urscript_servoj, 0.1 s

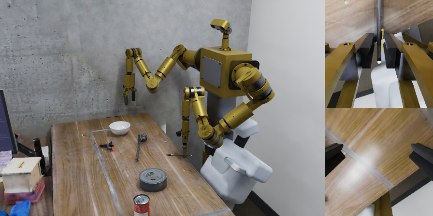R joints -44 90 137 -115 -51 135 -18, 432 -469 137, 2 0 -100, -71 -70 -1, 91. L joints 40 90 -26 -104 -52 120 -76, 271 165 15, 0 0 -100, -40 -92 0, 14. Camera 939 1615 883, -32 -88 -34, -94 34 0
servoj([-0.7659, 1.5746, 2.3971, -2.0072, -0.8883, 2.3586, -0.3224]) # right
rq_move(0) # right
servoj([0.6935, 1.5739, -0.4482, -1.8075, -0.9020, 2.0880, -1.3275]) # left
rq_move(215) # left

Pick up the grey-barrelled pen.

servoj([-0.7635, 1.5782, 2.3925, -2.0062, -0.8890, 2.3583, -0.3198]) # right
servoj([0.6926, 1.5760, -0.4490, -1.8089, -0.9037, 2.0898, -1.3302]) # left
rq_move(255) # left
